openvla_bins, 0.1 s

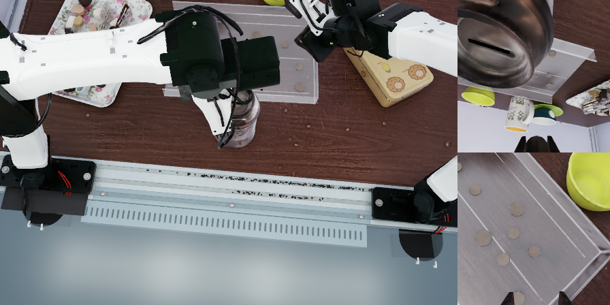R 166 -256 835, -38 -22 90, 67 -74 11, 34. L -34 -144 687, -1 -24 97, -97 23 4, 17. Camera 817, 2 -30 -95

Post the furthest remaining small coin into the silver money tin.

121 126 137 127 126 128 93 134 134 126 132 125 139 34
